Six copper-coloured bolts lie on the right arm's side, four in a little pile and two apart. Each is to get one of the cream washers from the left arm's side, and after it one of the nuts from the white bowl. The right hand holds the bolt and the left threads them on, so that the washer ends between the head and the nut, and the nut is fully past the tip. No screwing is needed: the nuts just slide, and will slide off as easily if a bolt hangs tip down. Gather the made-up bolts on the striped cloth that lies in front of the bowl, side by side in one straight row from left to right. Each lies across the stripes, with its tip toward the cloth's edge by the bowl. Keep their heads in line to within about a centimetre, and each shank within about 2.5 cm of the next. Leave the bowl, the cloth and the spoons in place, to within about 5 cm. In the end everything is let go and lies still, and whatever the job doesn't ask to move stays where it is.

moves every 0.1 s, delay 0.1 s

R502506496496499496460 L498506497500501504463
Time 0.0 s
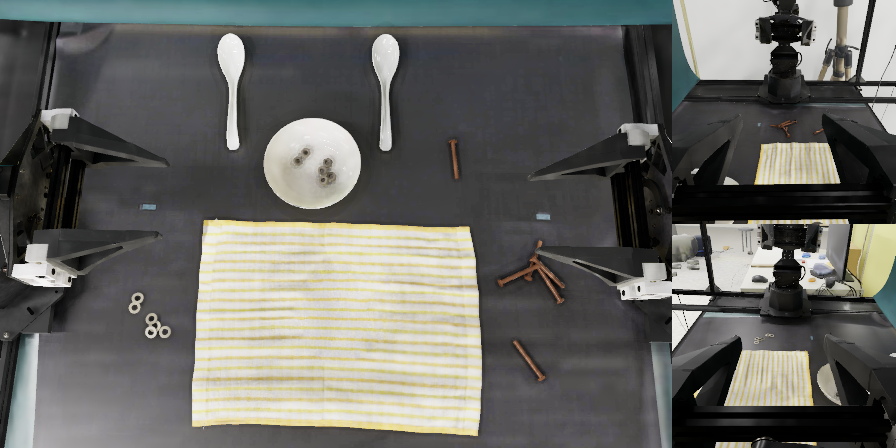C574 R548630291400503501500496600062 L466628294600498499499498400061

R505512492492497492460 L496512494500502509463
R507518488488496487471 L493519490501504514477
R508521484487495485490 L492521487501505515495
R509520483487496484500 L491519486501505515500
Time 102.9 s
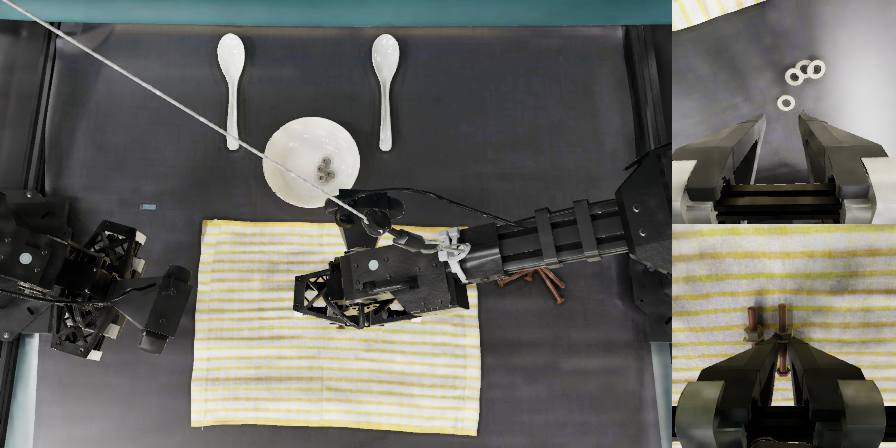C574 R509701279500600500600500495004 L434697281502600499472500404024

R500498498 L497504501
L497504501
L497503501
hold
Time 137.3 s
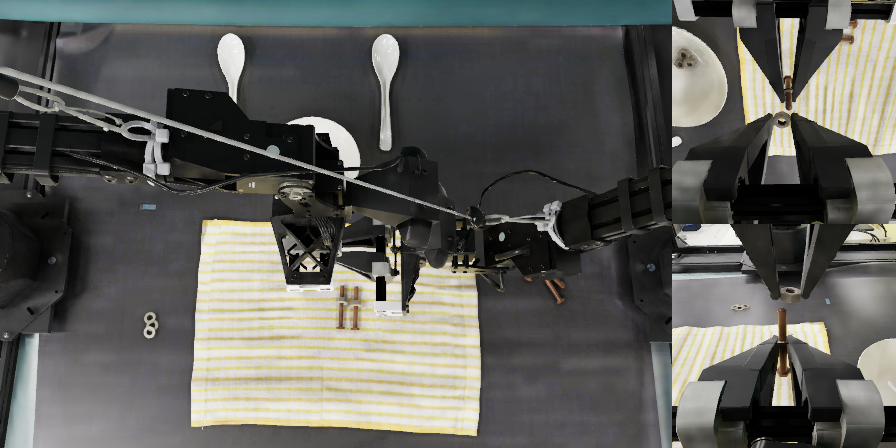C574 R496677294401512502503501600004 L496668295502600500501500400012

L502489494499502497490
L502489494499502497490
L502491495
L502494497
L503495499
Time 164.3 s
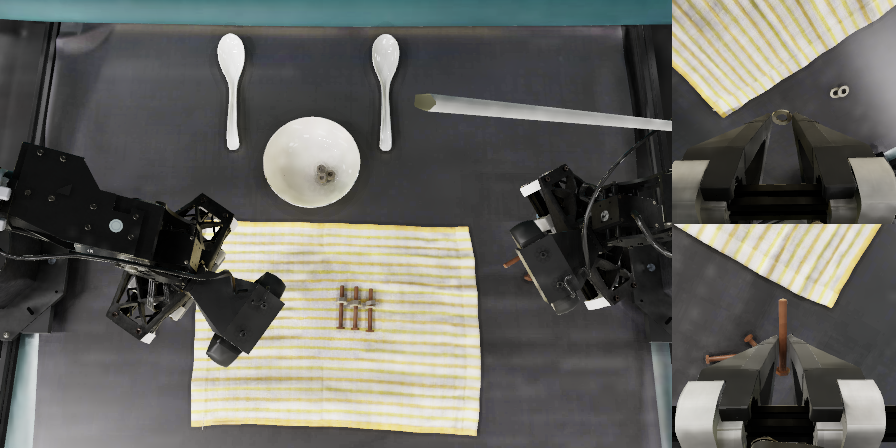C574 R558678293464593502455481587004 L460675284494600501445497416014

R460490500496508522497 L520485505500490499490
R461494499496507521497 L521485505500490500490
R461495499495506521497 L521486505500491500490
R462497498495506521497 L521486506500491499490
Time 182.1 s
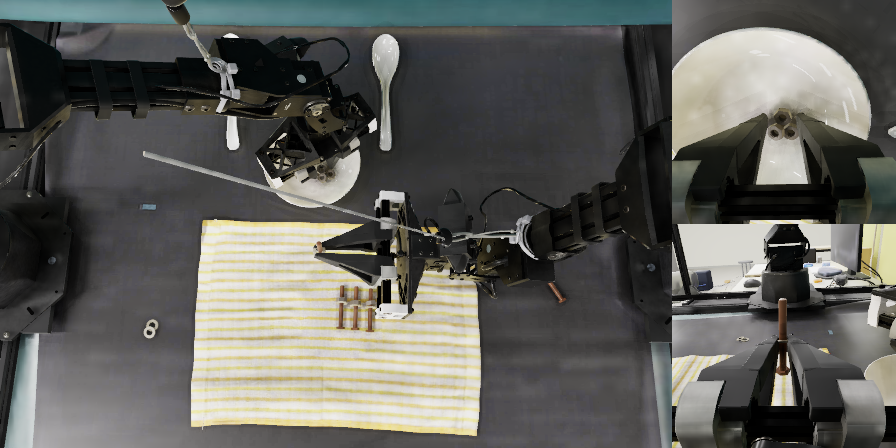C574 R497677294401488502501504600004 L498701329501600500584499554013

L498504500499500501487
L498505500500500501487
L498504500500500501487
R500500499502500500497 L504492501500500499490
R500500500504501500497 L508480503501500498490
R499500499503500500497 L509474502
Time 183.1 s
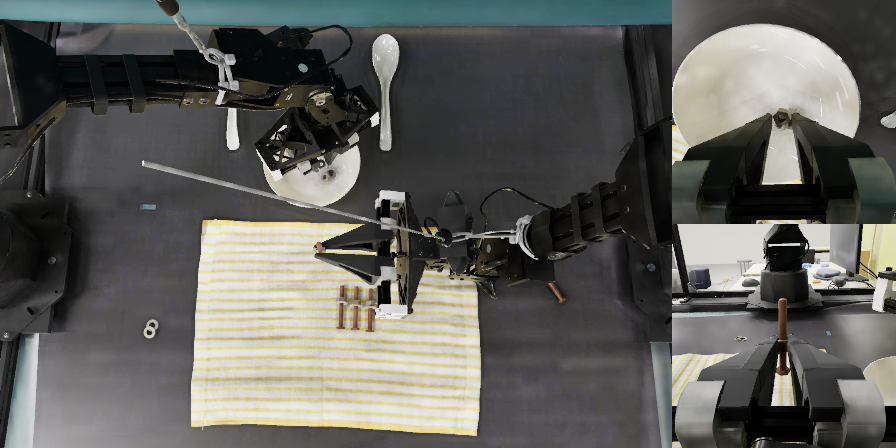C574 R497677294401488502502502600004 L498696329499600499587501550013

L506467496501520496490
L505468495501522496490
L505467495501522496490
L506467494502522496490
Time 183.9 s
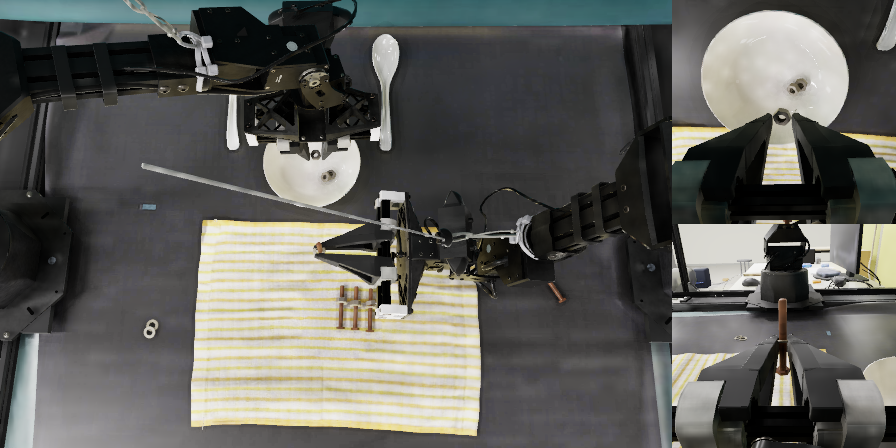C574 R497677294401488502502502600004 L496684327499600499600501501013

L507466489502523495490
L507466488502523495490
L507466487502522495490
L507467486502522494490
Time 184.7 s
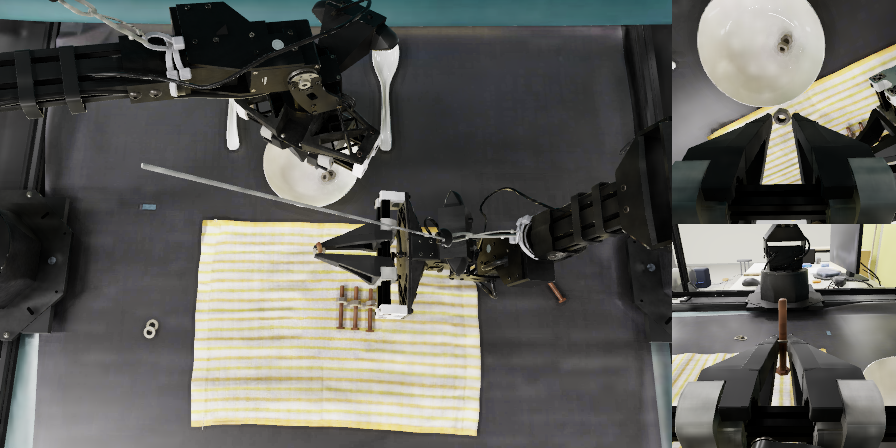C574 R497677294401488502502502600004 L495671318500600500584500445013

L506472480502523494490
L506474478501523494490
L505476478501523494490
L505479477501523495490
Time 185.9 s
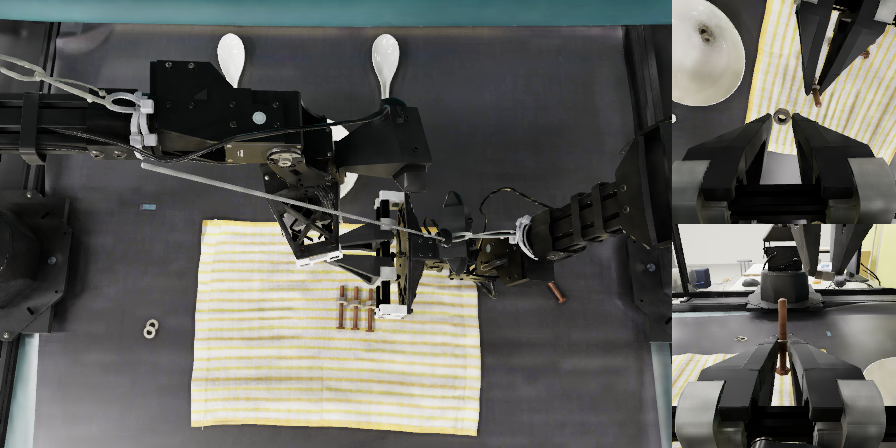C574 R496677294401488502502502600004 L495666300504600500520499402013

L503491488501510496490
L503491490500508496490
L503492490500507496490
L503493489500508496490
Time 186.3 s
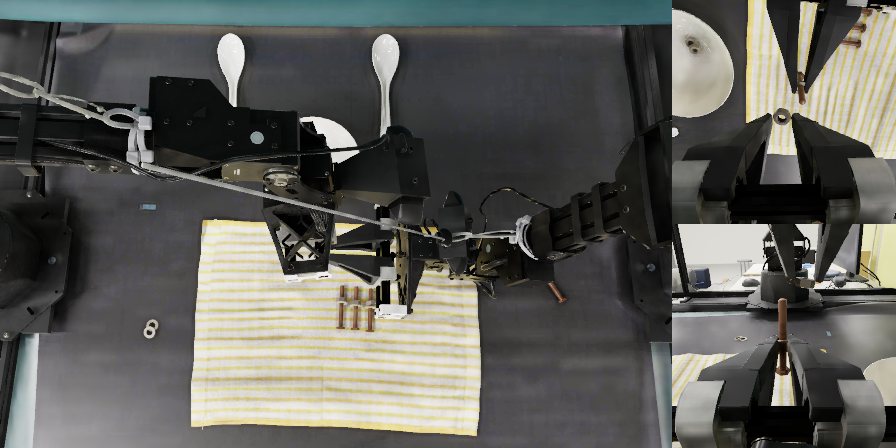C574 R496677294401488502502502600004 L494668297505600500509500400013

L503493486500508496490
L503493486500508496490
L503492490500505496490
L502491493500503496490
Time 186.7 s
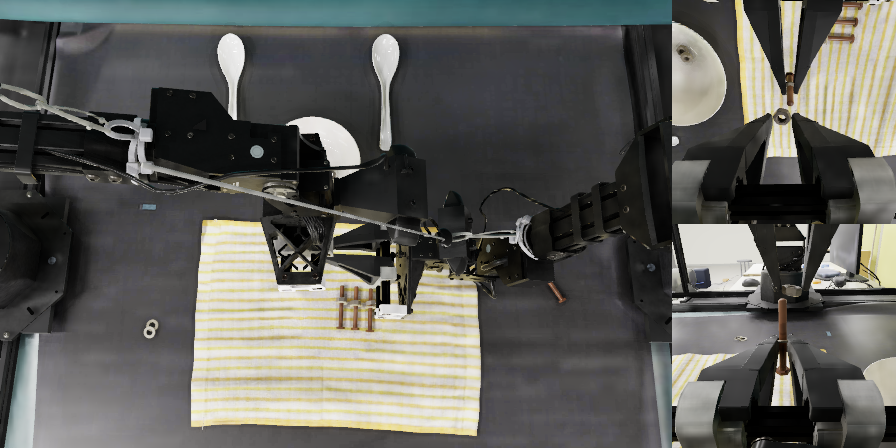C574 R496677294401488502502502600004 L494669295505600500501500400013

L503490495500502496490
L504488495500502496490
L503488495500501497490
L502489495500501497490
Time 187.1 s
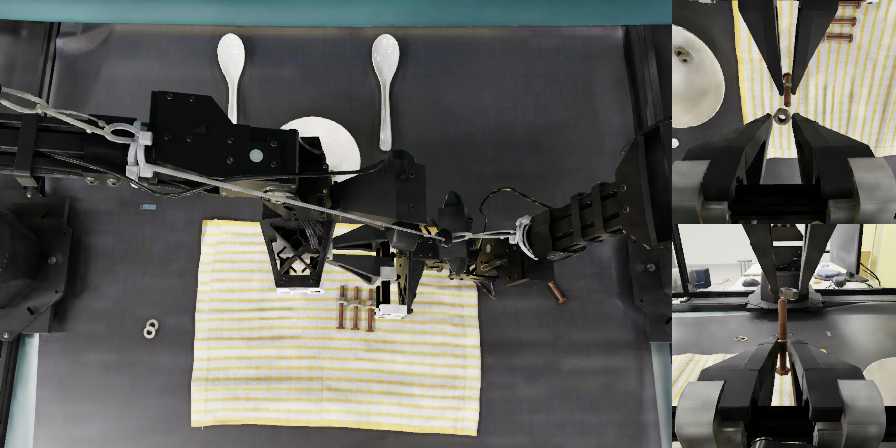C574 R496677294401488502502502600004 L494669295506600500500500400013

L503490496500501497490
L503493497
L503495499
L502497500
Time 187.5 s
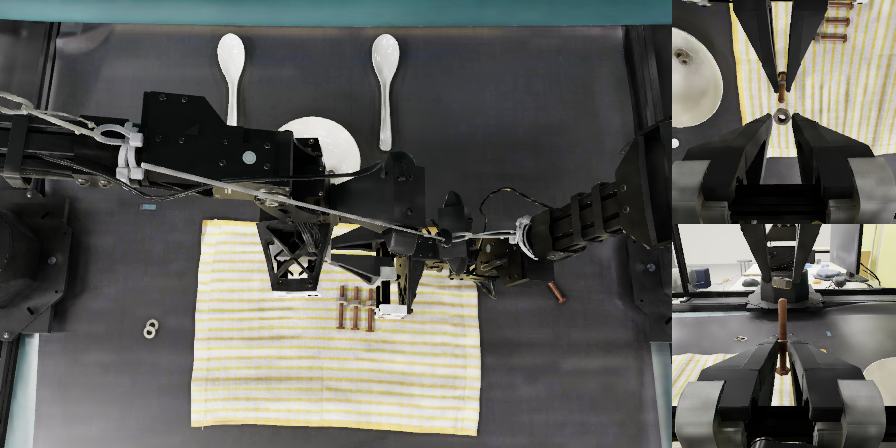C574 R496677294401488502502502600004 L494667293507600500499500400013

hold
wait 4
L501503500
L504504500500500499490
L506507500
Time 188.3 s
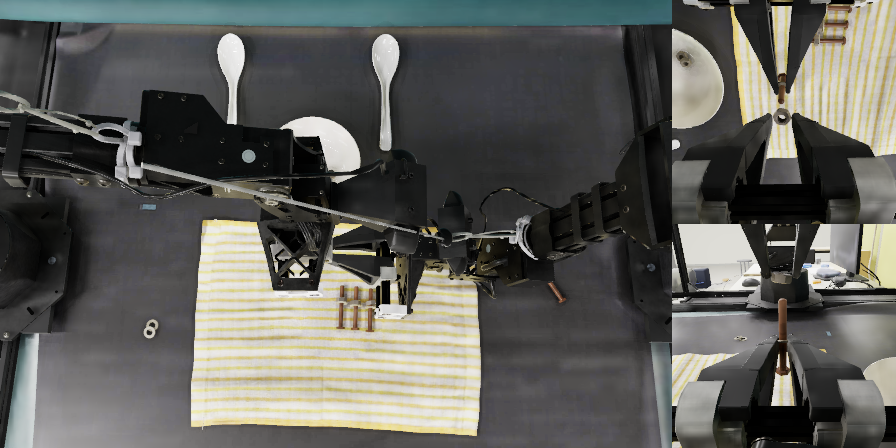C574 R496677294401488502502502600004 L495666293508600500499500400013

L506507500500500499490
L504507500
L502507501500500500490
L501507500
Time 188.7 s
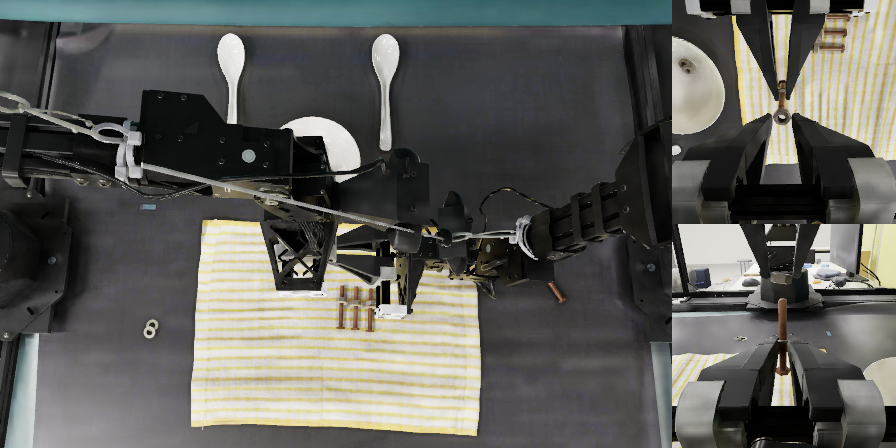C574 R496677294401488502502502600004 L497666293511599500499500400013

L500507500
L499507501
L499506500
L499506500
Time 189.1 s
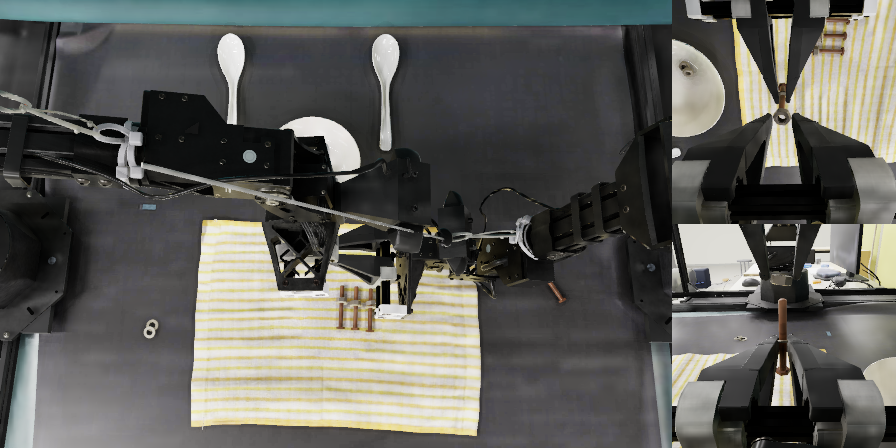C574 R496677294401488502502502600004 L497667293512599500499500400013

L499504500
L499503500
hold
hold
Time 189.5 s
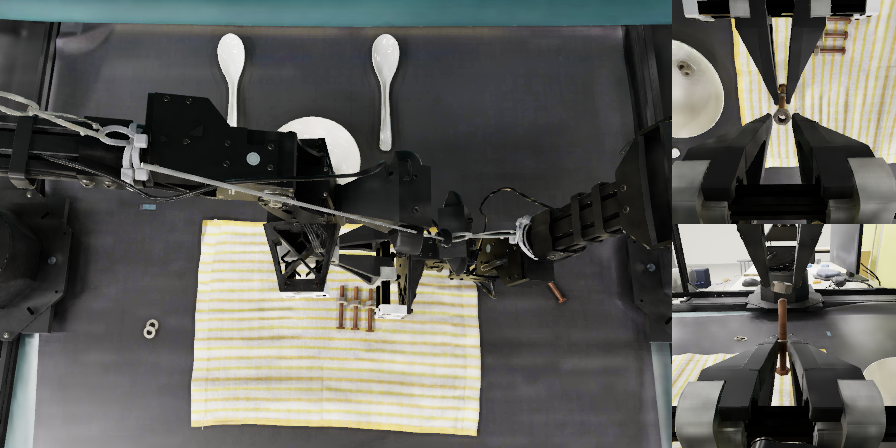C574 R496677294401488502502502600004 L497668293511599500499500400013

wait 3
L500500500
L499502500
L499503500500500501490
L500503500
L500505500500500502490
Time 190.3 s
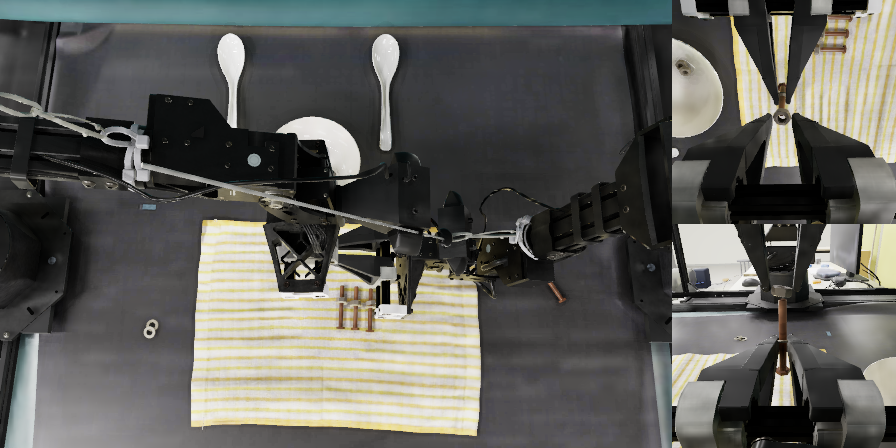C574 R496677294401488502502502600004 L497669293510600500499500400013

L500506500
L501506500
L501506500500500501490
L501507500500500502490
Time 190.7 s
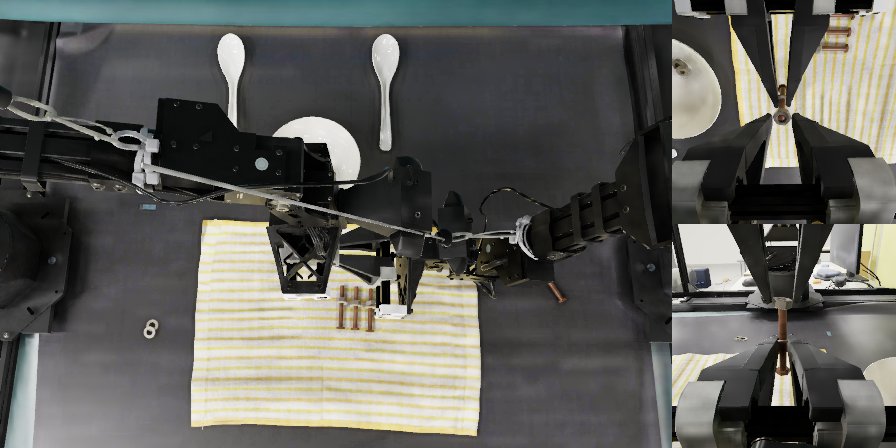C574 R496677294401488502502502600004 L497671293508600500499500400013

L500506499
L501502500
hold
L501498500
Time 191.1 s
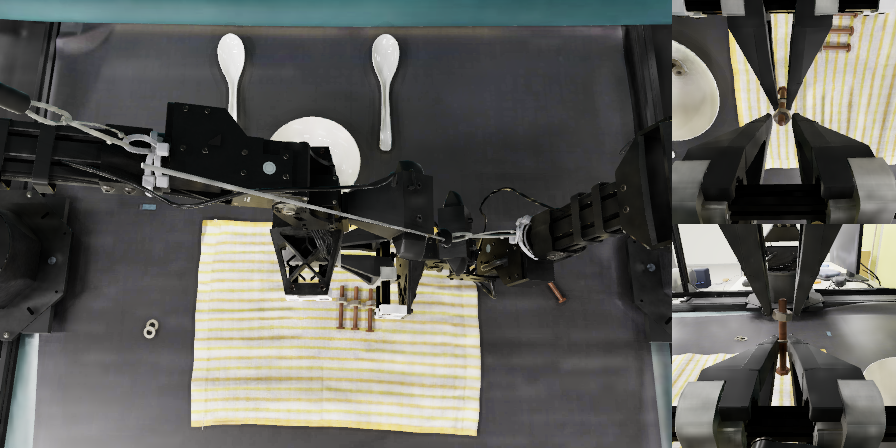C574 R496677294401488502502502600004 L497673293506600500499500400013

hold
hold
L501498500
L501498500
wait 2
L501499500500500500514
L502498500500500499512
L501499500500500499509
hold
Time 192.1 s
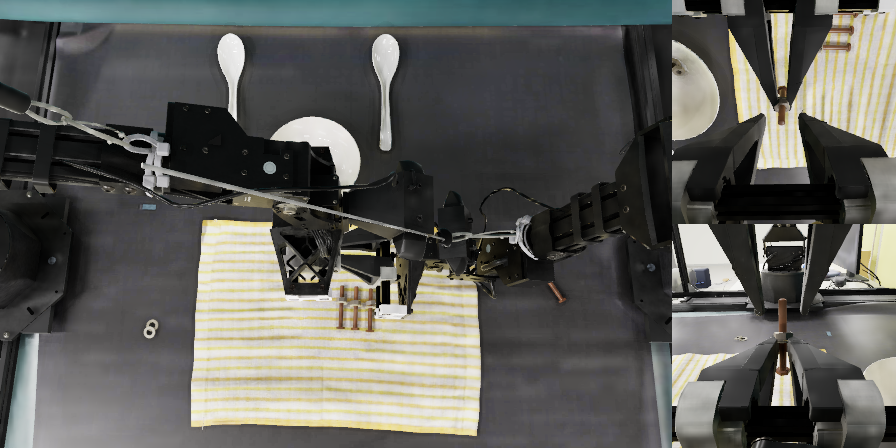C574 R496677294401488502502502600004 L497672293506600500499500400024

hold
hold
L501484500500500498500
L502469500500500497500
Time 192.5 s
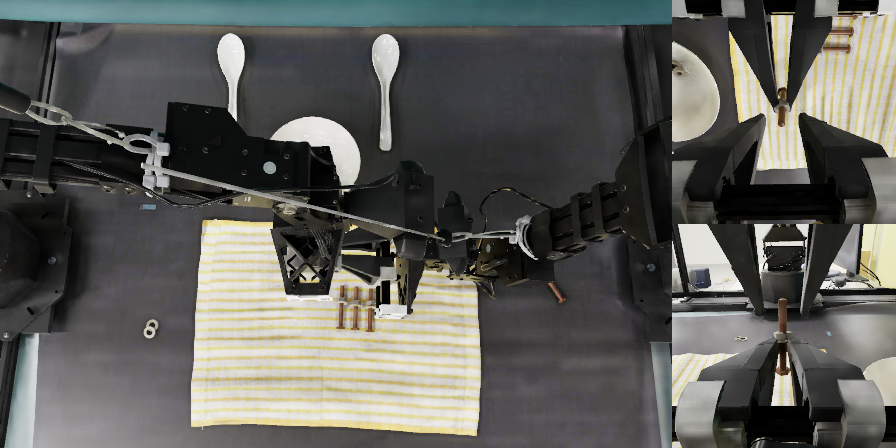C574 R496677294401488502502502600004 L497672293506600500499500400024

L503469500500500497500
R504500498496499496497 L493479497500504498500
R508502497492499492497 L483489495500507500500
R511500495488499489497 L477496493500511501500
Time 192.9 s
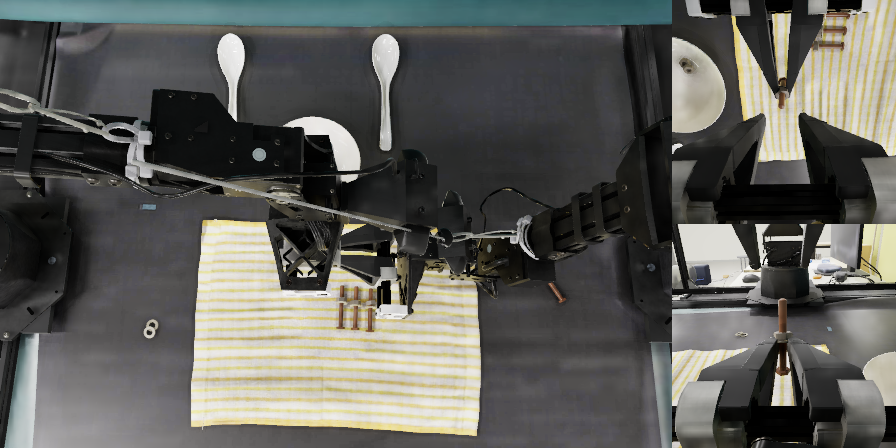C574 R497679294400493502501505600004 L496665293508600500495500400024

R511496493486498487497 L476501491500513502500
R511496492485498486497 L477503490501513502500
R511497492485499486497 L477504491501513501500
R511498492485500486497 L476505491501514501500
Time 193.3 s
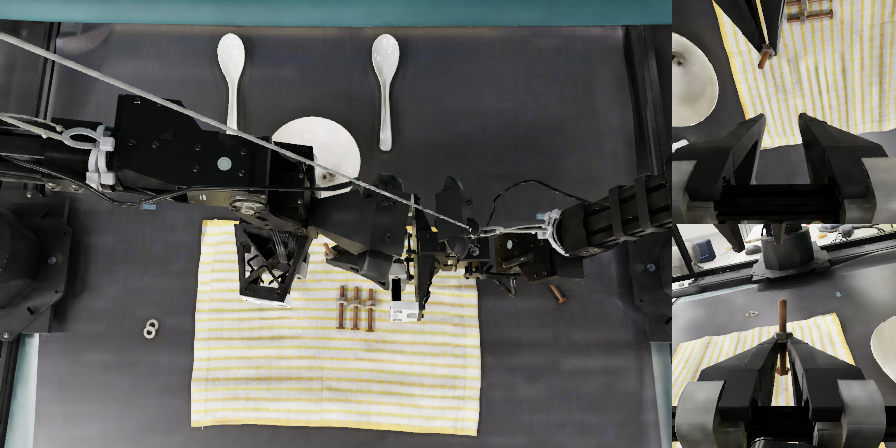C574 R500680292400508501503521598004 L489665291507600500481501402024

R511498491485500485497 L477505491501514501500
R511498491485501485497 L477506493501513502500
R511499492486502485497 L477506492500514501500
R511500490486502485497 L477507492500514501500
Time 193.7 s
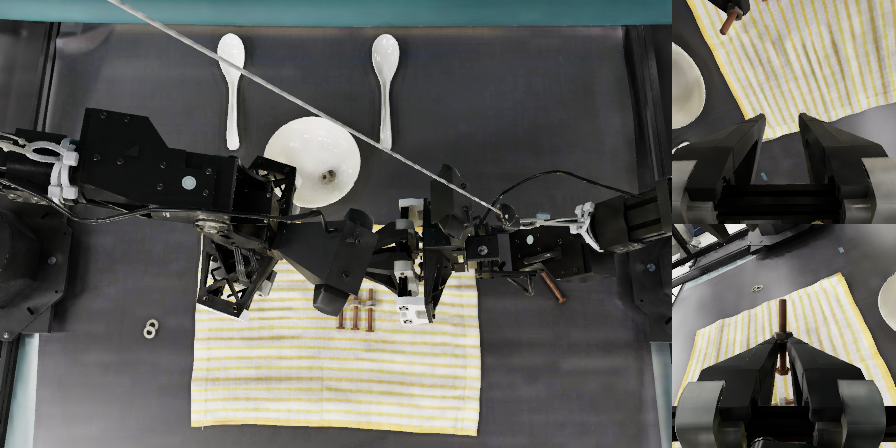C574 R504680290404527499510538592004 L482667288506600500464502407024

R511500490486503485497 L477508491501514501500
R511500490487503484497 L478509491501514501500
R510499490487503485497 L477509491500515501500
R507498491488504486497 L477509493500514501500
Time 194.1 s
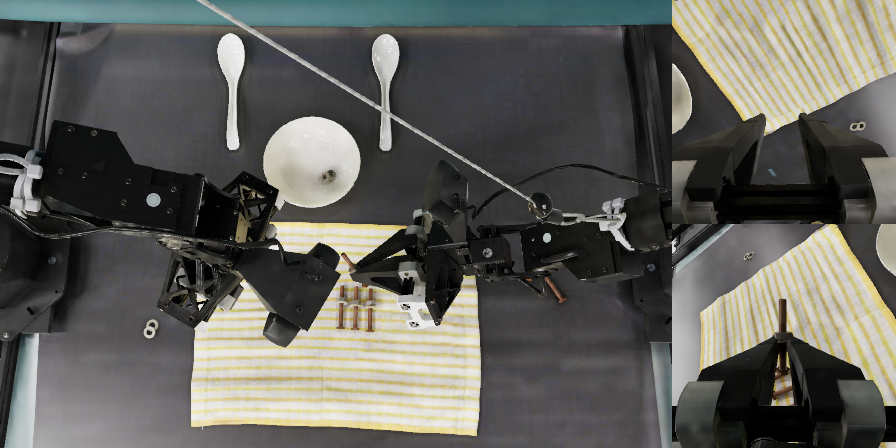C574 R509683287412548497525552582004 L474669285506600499446502416024

R505498490489505486497 L477511493501514502500
R504497490489506486497 L478511492501514502500
R504497489489506486497 L478512491501515502500
R504498490490506486497 L477511492500515502500
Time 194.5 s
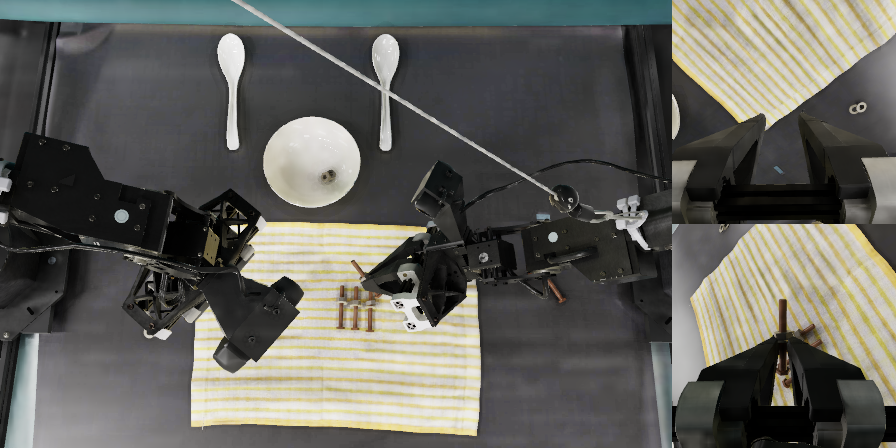C574 R513685284423564495543557570004 L467671283505600499432503427024

R503497490491507486497 L478512493500515502500
R503498490492507486497 L478513493500515502500
R503499490491508486497 L478514492500515502500
R501499491491509486497 L478515492500515502500
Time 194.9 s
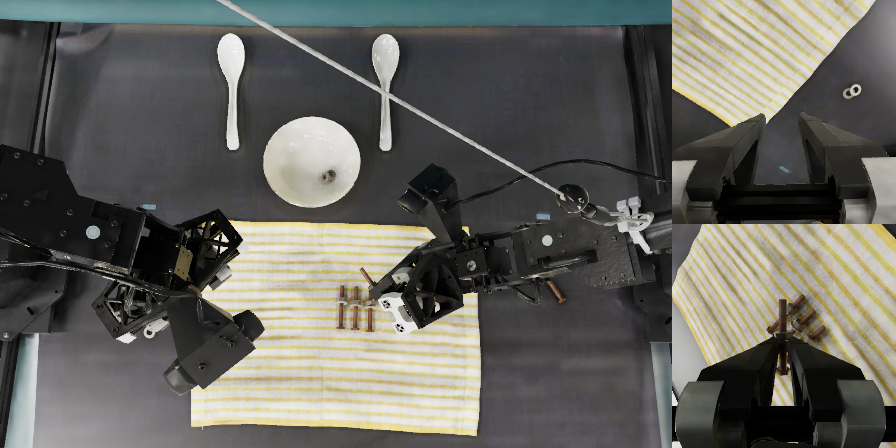C574 R515686282434575495558555560004 L462674281505600499421503439024

R501502491491510485497 L477515492501515502500
R502506491493510484497 L478515492501515502500
R502509492494510484497 L478516493501515502500
R501510493496511485497 L478517494501515503500
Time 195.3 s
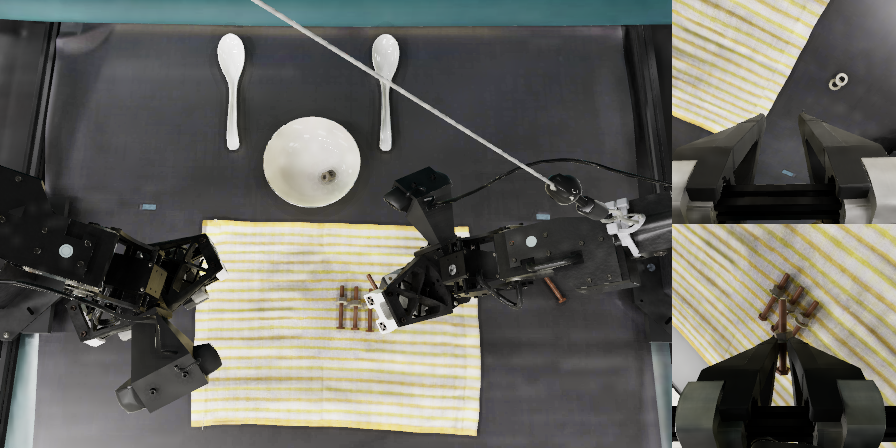C574 R517688280449586494575548545004 L455677278504600499411503455024

R501509495497512485497 L479517494501516502500
R501510495498512485497 L479518494501516502500
R500510496498512484497 L479519494501516503500
R499510497499512485497 L480520495501516503500
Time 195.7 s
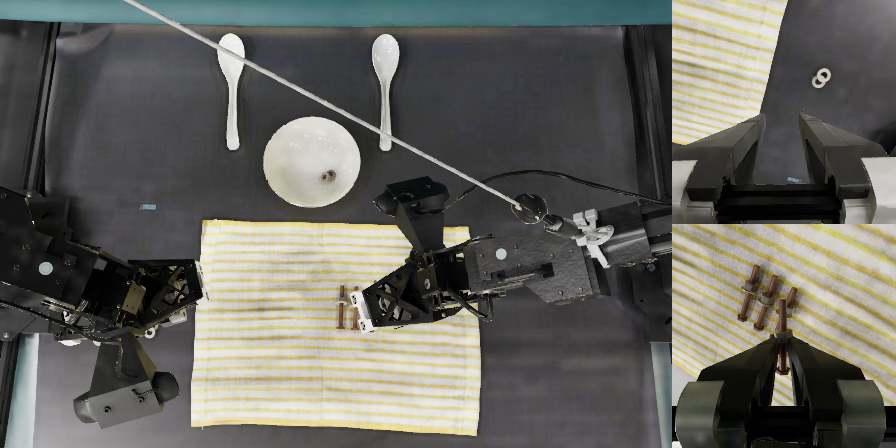C574 R518692278465594497589534529004 L450682276504600499403504474024

R500510497500513485497 L481521496501515503500
R500511498501514485497 L482522496501515503500
R499510497501514485497 L482522496501515503500
R499506498501508490497 L486517498501510503500
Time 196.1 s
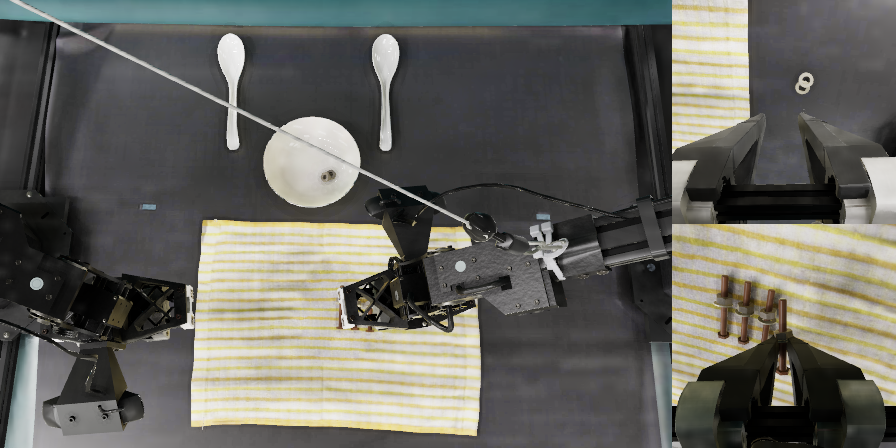C574 R519696278486599501599514509004 L444688274504600499400503496024

R499504498502507492497 L488517499501508503500
R498504498502507493497 L488518500501508503500
R499505499502507493497 L488519500501509503500
R499503499501504496497 L489516501501506504500
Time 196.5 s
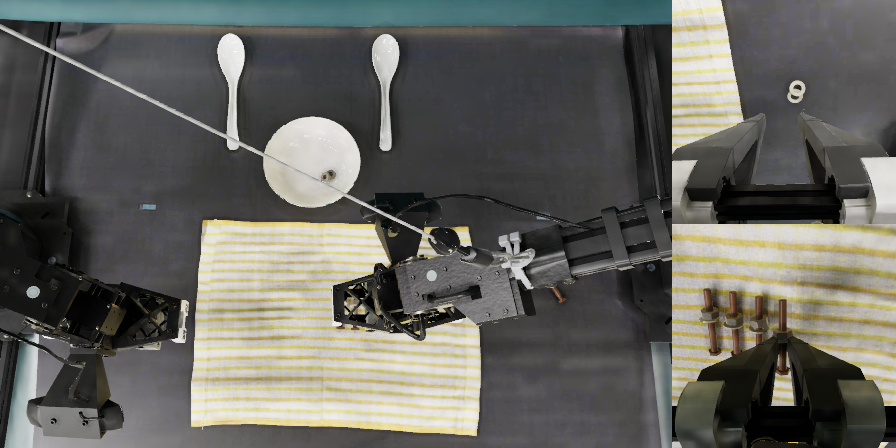C574 R519698278494600503600506501004 L443690273504600498400504505024

R498501499501502498497 L491515501501503504500
R498501498501501498497 L491515501501503504500
R498502499502502498497 L491516501501504504500
R499502499502502498497 L491516501501503504500
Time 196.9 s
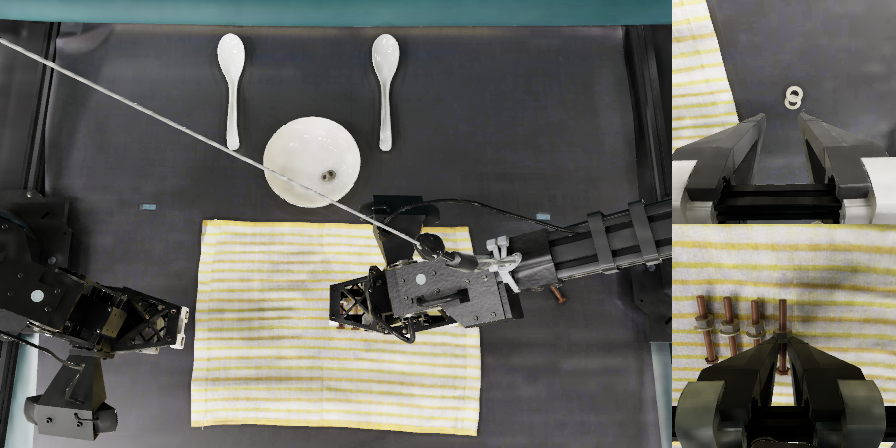C574 R519700278498600504600502498004 L442693273504600498401504511024

R498502499502502498497 L491516502502503504500
R498500499 L492513501501502504500
R499499499 L492511502501502504500
L491509502501501504500
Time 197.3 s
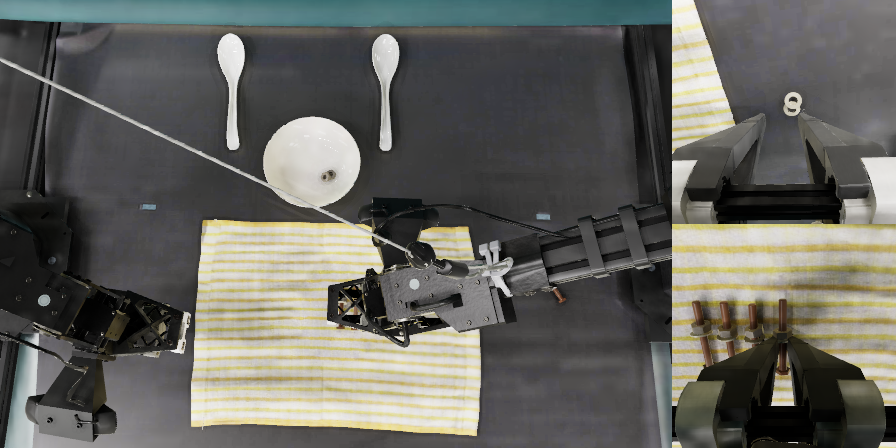C574 R519701278500600505600500495004 L442696273504600498401504514024

R498498499 L492508503501500503500
R498498498 L491507503501500503500
R498498499 L492507502501500503500
L493506502501500503500
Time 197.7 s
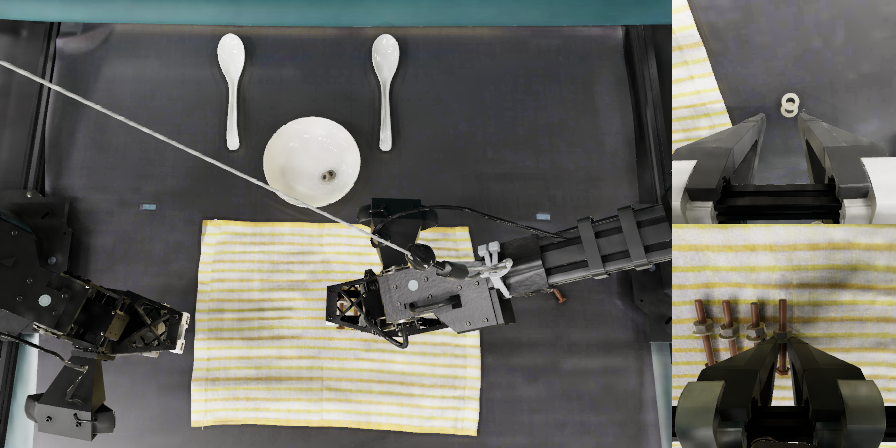C574 R518700277500600506600500495004 L441697273503600499401503515024

L497503500
L498502500
hold
hold
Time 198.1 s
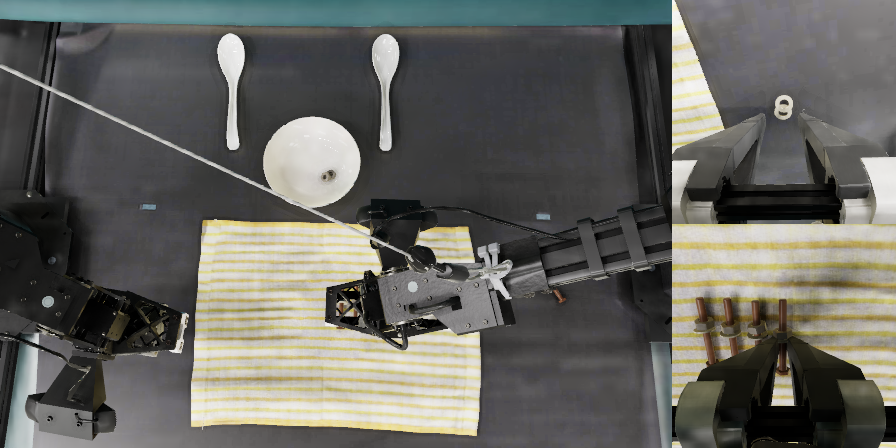C574 R518700277500600506600500496004 L440698273501600499401501515024

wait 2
R501503501
R502506500
R501505500
R502504500
R502503501500500499514
R502502501500500499506
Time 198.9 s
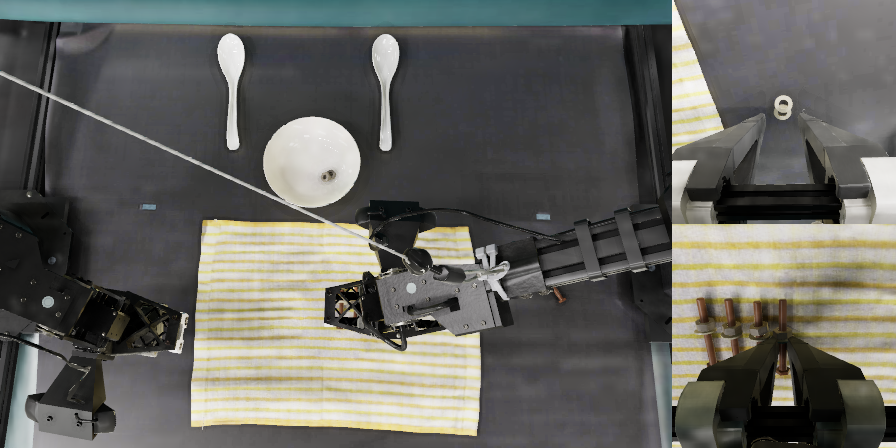C574 R518701277500600506600501496005 L440698273501600499401501515024

R503502501
R502501501
R502502501
R502501501
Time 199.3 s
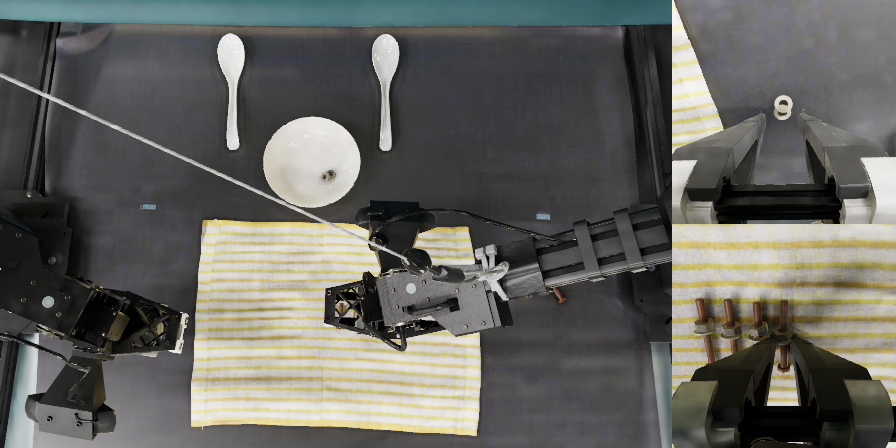C574 R518701277500600506600500496009 L440698273501600499401501515024

R502502501
R501494500499500501500
R501486500499500503500
R499473501500500504500
R496460501500500505500
R509461504499497503509
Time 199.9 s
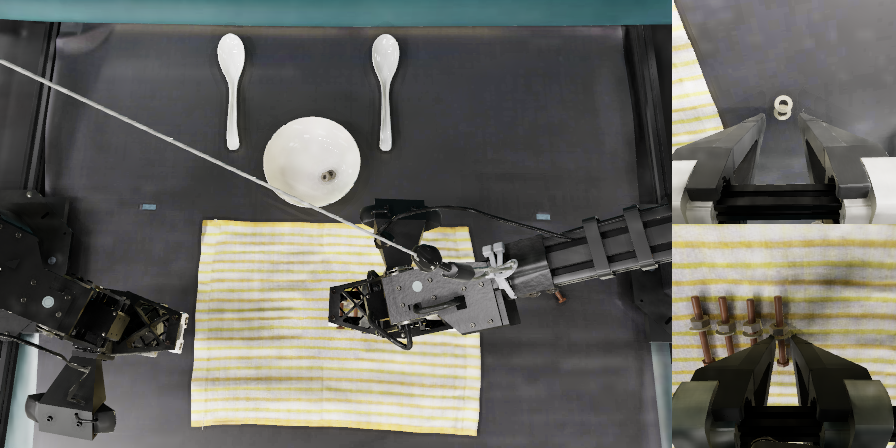C574 R520697277500600506600501495009 L440698273501600499401501515024

R520465507499495502509
R526473508499495501505
R531479508499494500500
R535483508499492500500
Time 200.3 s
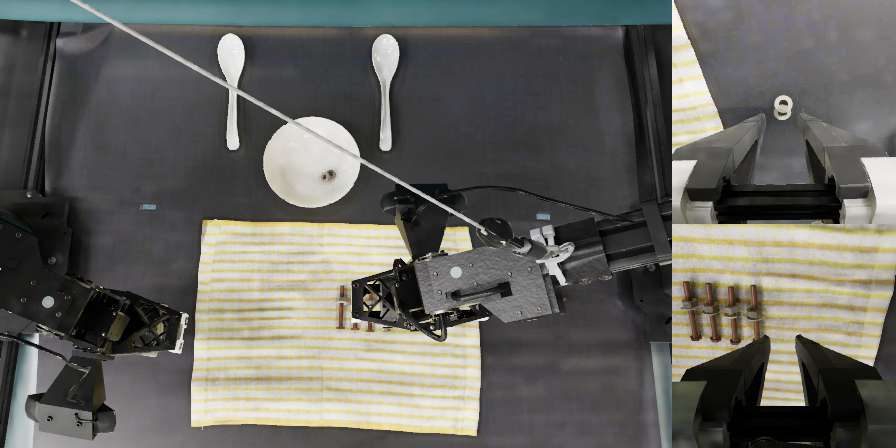C574 R528689278500600505600500503018 L440698273501600499401501515024

R531486507499492501500
R532490507499492501500
R535493508499491501500
R533495508499493501500
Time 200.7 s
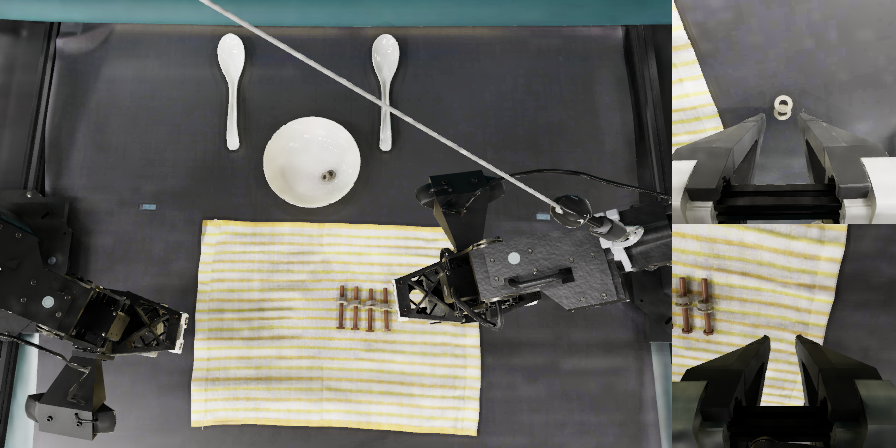C574 R540686280500600504599499513018 L440698273501600499401501515024

R533497507499493501500
R536499507499492501500
R533499507499492501500
R534502508499492500500
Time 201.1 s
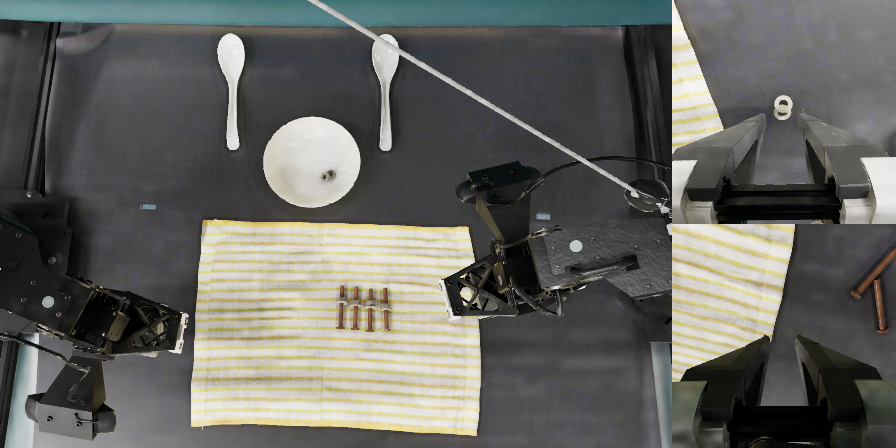C574 R552686281500600503597499524018 L440698273501600499401501515024

R536505508499492500500
R533506507499493500500
R529507506499493500500
R525509506499494500500
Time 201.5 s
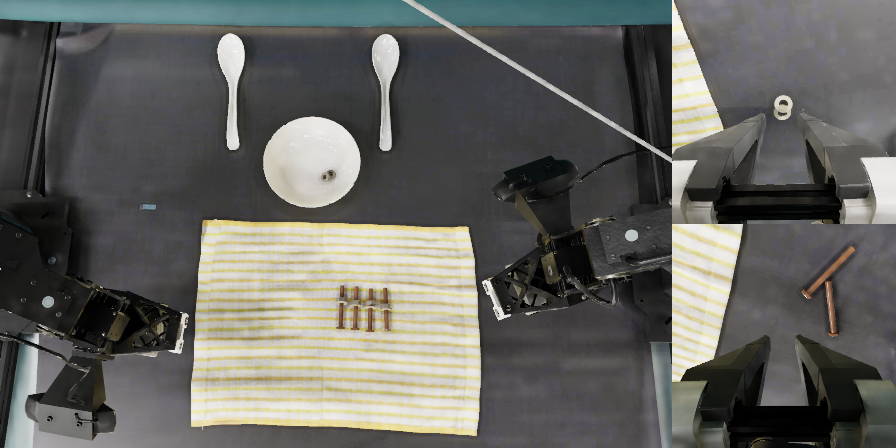C574 R565687283500600502594499534018 L440698273501600499401501515024

R520508505499495500500
R517508504499496500500
R514507504500497500500
R508504503
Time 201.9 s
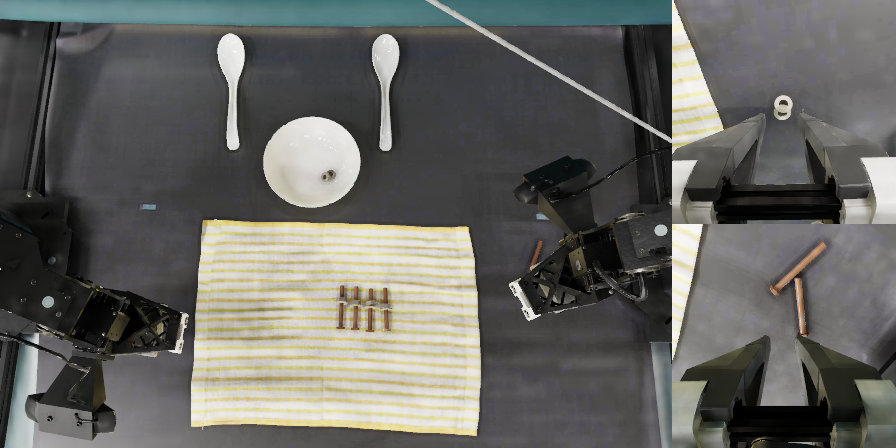C574 R572690284500600501591499541018 L440698273501600499401501515024

R505505503500498500500
R503507502500497500500
R504508502499497499500
R504508502499497499500
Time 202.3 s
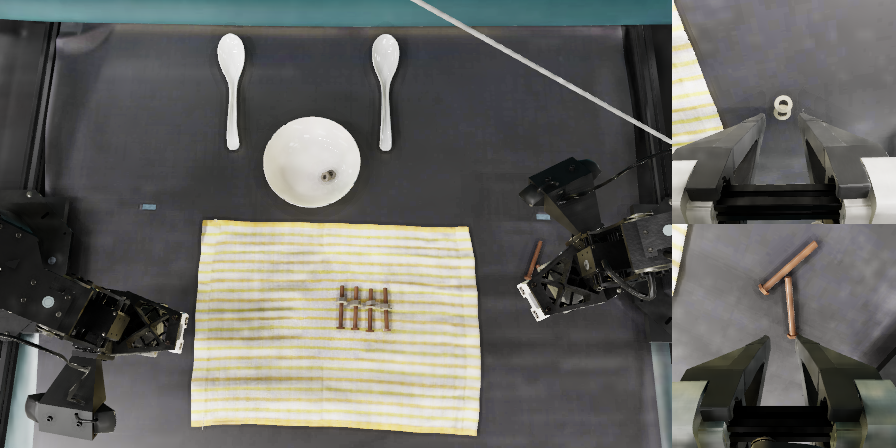C574 R574691285500600501590500544018 L440698273501600499401501515024

R505509502500497499500
R504509502
R502507502
R501504501
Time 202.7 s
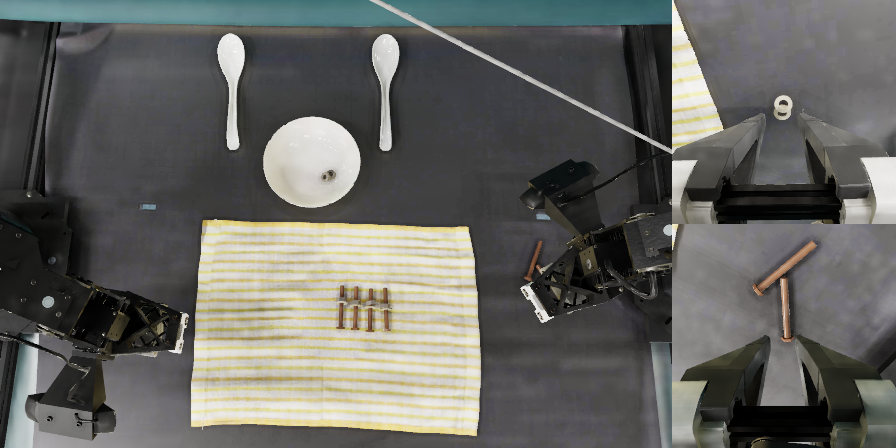C574 R575693285500600500589500546018 L440698273501600499401501515024

R501503501
R501503501
R500503501
R500502501
hold
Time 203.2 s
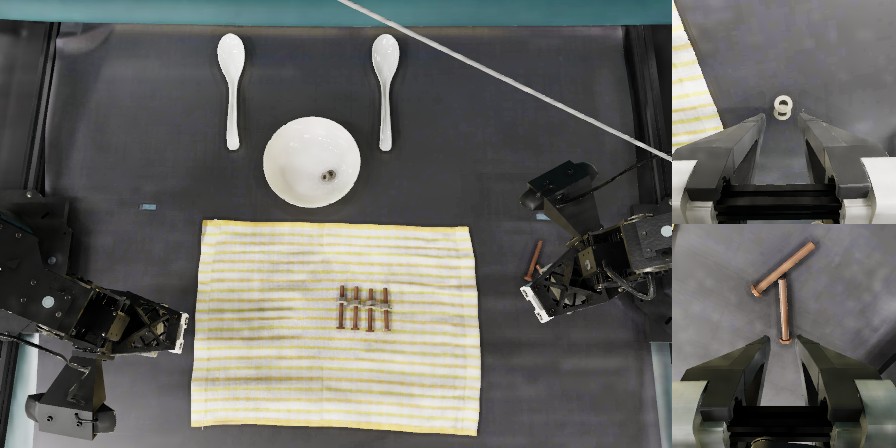C574 R576694285501600500588499547018 L440698273501600499401501515024

hold
hold
R501506501500499499494 L499502500
R502511501500498498494 L498504500
R502513501500497499500 L498506500
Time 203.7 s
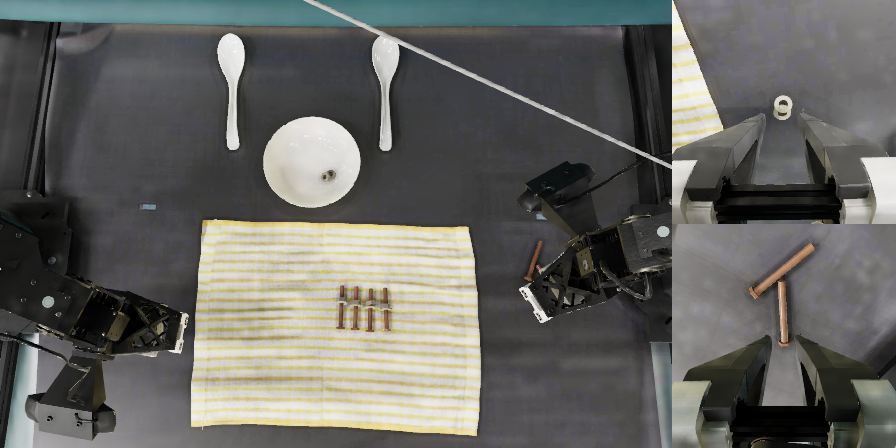C574 R576695285502600501588498548014 L440698273501600499401501515024

R501512501499497500500 L499507499
R500512500 L499507500
R500511500 L499507500
R500508500500499500500 L499504500
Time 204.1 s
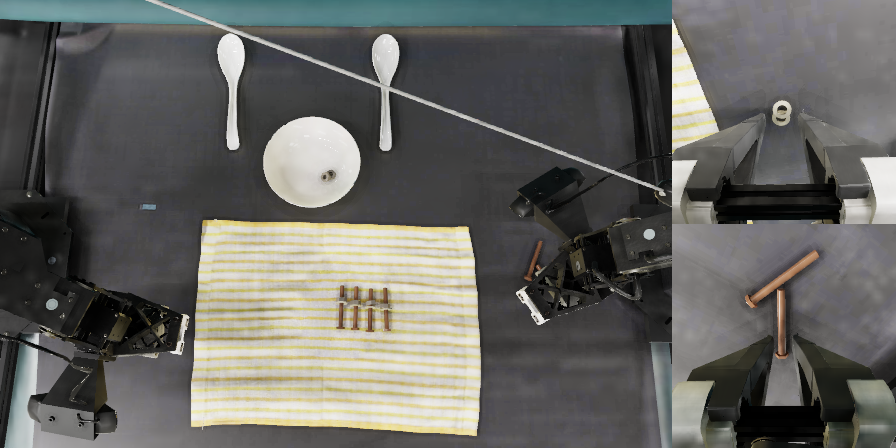C574 R576699286502600500586498551012 L440700273501600499401501515024

R501507500 L499506500
R501508500 L499508500
R501506500 L499507500
R500504499 L499506500
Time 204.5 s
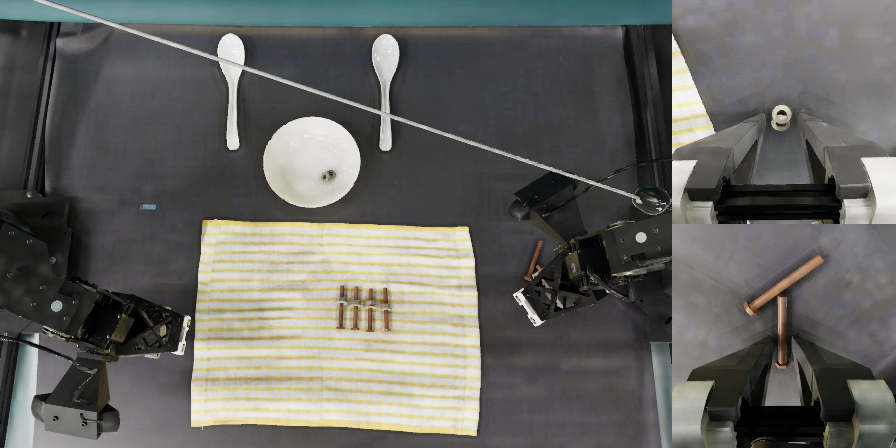C574 R576702286502600500586498552012 L440702273501600499401501515024

R500503499500500501500 L498507501
L499505500
L498503501
L499502500
